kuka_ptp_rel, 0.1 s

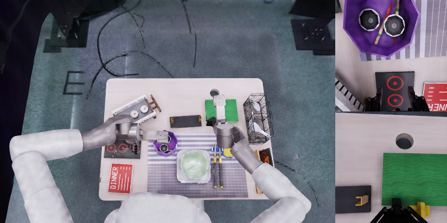R joints 26 44 -53 -89 78 33 -39, 493 -248 43, 55 2 -83, 4 -100 0, 0. L joints -79 32 114 -97 -37 52 -33, 364 104 69, 0 -6 -100, -100 3 -1, 49. Camera 74 -17 1281, 35 -1 -94, -1 -100 1

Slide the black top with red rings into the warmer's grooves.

R: PTP_REL {A1 0.08, A2 0.35, A3 0.44, A4 -0.99, A5 0.76, A6 0.69, A7 -0.81}
L: PTP_REL {A1 2.03, A2 -2.27, A3 -0.21, A4 2.84, A5 0.00, A6 -0.32, A7 0.98}
L: GRIP(49.6)
